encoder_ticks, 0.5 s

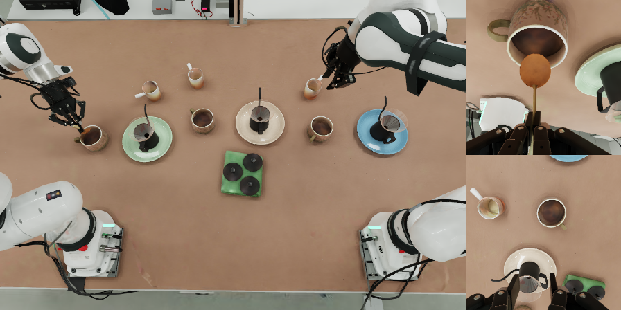R joints 32 -13 -5 -129 10 118 101, 423 -271 314, -4 17 -98, -98 -19 0, 40. L joints 26 12 -12 -125 -9 92 -15, 332 567 154, -63 -37 -68, 53 -85 -3, 6. Camera -92 12 1041, 35 1 -94, 1 -100 -1
2409,1896,1988,582,2166,3394,3202,40,2346,2188,1917,622,1949,3095,1879,6

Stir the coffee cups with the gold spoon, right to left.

2409,1896,1988,582,2166,3394,3203,40,2348,2175,1917,605,1946,3111,1910,0
